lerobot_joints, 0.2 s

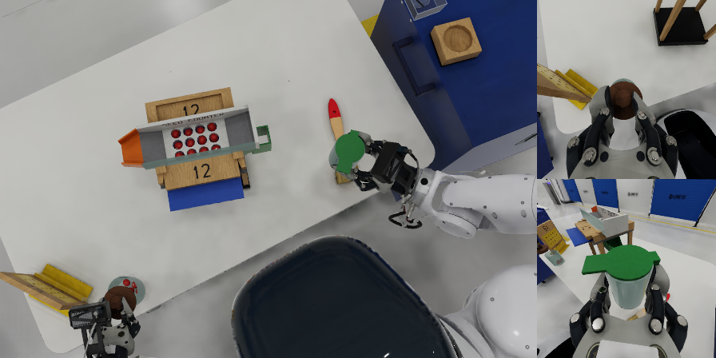R joints 4 1 -48 -124 -28 14 -41, 352 -239 245, 85 52 -10, 52 -85 0, 63. L joints 43 -1 -1 -124 20 21 13, 342 295 138, 76 -31 -57, -38 -93 0, 28. Camera 195 26 1299, 17 -11 -98, -52 -85 0
{"right_j1.pos": 4.4, "right_j2.pos": 0.9, "right_j3.pos": -48.3, "right_j4.pos": -124.4, "right_j5.pos": -28.0, "right_j6.pos": 13.8, "right_j7.pos": -40.7, "right_grip.pos": 55, "left_j1.pos": 43.0, "left_j2.pos": -0.8, "left_j3.pos": -0.7, "left_j4.pos": -123.6, "left_j5.pos": 19.6, "left_j6.pos": 20.5, "left_j7.pos": 12.6, "left_grip.pos": 24}

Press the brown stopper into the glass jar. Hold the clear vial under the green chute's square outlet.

{"right_j1.pos": 4.5, "right_j2.pos": -2.5, "right_j3.pos": -47.6, "right_j4.pos": -122.1, "right_j5.pos": -32.2, "right_j6.pos": 7.5, "right_j7.pos": -39.9, "right_grip.pos": 19, "left_j1.pos": 43.0, "left_j2.pos": -0.8, "left_j3.pos": -0.7, "left_j4.pos": -123.6, "left_j5.pos": 19.6, "left_j6.pos": 20.5, "left_j7.pos": 12.6, "left_grip.pos": 0}
